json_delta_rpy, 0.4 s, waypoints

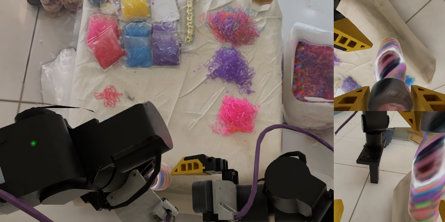R 86 -1 348, -6 96 -27, 99 8 9, 92. L 122 68 411, 14 -25 -96, -70 66 -27, 38. Camera 1 3 1080, 31 3 -95, 6 -100 -1

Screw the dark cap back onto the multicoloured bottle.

{"right": {"position": {"x": 4.5, "y": -7.8, "z": -14.0}, "rotation": {"roll": -2.1, "pitch": 0.2, "yaw": -2.1}, "grip": 1.00}, "left": {"position": {"x": 49.9, "y": 2.9, "z": 0.0}, "rotation": {"roll": 5.0, "pitch": 7.0, "yaw": 30.7}, "grip": 0.00}}
